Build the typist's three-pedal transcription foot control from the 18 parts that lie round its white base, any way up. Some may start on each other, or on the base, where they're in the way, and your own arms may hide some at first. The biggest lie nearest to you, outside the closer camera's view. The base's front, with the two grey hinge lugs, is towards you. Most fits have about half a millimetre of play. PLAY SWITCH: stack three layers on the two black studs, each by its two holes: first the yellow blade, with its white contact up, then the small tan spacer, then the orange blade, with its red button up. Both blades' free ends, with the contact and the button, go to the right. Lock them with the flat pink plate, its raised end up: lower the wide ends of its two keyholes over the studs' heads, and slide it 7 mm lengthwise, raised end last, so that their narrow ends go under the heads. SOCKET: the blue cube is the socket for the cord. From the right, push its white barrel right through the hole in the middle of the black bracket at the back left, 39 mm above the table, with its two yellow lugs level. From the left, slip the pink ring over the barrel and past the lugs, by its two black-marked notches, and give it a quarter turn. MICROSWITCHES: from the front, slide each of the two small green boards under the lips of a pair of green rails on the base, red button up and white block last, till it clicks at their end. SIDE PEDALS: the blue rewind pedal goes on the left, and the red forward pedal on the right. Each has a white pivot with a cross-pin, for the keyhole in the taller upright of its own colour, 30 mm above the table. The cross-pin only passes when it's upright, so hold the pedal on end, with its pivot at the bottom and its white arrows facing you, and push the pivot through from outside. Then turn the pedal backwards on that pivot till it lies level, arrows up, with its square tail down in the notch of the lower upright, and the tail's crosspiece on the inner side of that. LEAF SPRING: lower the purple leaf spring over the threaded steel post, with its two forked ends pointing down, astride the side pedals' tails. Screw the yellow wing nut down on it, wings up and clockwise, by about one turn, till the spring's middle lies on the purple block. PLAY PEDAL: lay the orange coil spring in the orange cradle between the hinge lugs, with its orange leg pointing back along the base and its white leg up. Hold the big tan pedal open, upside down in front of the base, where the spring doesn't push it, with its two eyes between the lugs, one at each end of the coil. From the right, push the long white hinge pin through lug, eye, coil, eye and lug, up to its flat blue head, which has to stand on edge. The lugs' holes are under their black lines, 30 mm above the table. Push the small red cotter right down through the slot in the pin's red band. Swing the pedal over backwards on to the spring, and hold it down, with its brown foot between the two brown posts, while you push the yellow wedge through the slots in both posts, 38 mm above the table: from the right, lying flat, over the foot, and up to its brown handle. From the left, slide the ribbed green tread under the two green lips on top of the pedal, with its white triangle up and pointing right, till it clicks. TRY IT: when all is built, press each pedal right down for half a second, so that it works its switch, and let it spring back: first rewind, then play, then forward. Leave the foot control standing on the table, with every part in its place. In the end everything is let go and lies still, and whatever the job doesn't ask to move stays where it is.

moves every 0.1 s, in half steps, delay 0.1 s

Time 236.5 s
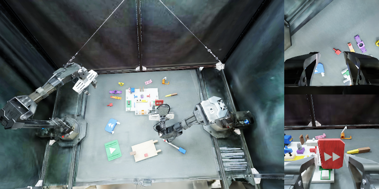C564 R520740348497526597400498497052 L418718360500600500442500419045

R490502501
R490502498
R492502500
R490500498
R489500499
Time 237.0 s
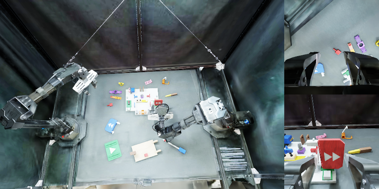C564 R519741349497526597400498497052 L418718360500600500442500419045

R487498498
R489498499
R490498501
R486500499
R482498498
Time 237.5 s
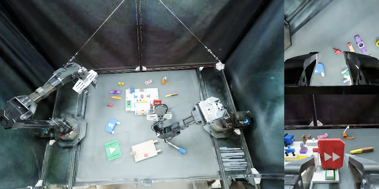C564 R517741349497526597400499497052 L418718360500600500442500419045

R485498498
R486498499
R500500500500500500500
R500500500
hold
